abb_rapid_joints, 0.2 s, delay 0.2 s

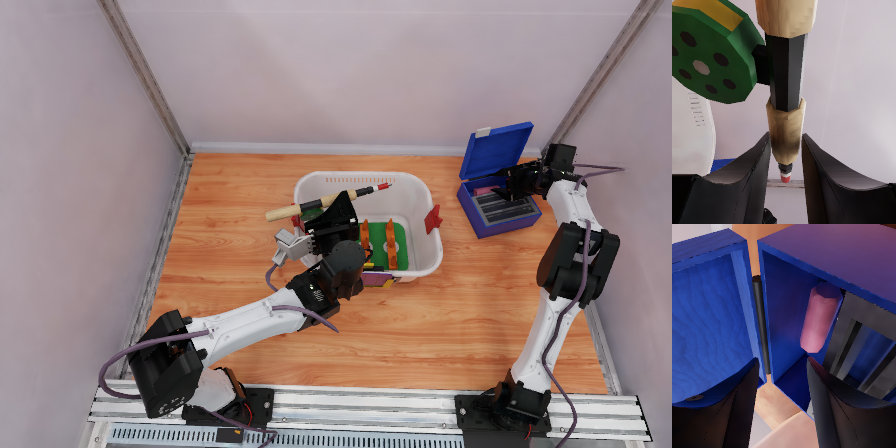R joints -16 136 113 -29 -22 64, 586 -374 80, 65 21 -73, -70 -22 -68, 38. L joints -56 84 57 24 -70 -94, 354 59 312, 97 26 -3, 2 2 100, 24. Camera -89 48 970, 51 3 -86, 3 -100 -1
T_ROB_R: MoveAbsJ [-16.1,135.7,113.4,-29.3,-22.0,64.4], vmax, fine, tool0;
T_ROB_R: g_MoveTo 37.6;
T_ROB_L: MoveAbsJ [-55.5,84.4,56.6,24.5,-70.2,-93.8], vmax, fine, tool0;
T_ROB_L: g_MoveTo 23.5;

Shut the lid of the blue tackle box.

T_ROB_R: MoveAbsJ [-16.6,126.0,111.3,-35.1,-20.3,60.8], vmax, fine, tool0;
T_ROB_R: g_MoveTo 38.4;
T_ROB_L: g_MoveTo 0.0;
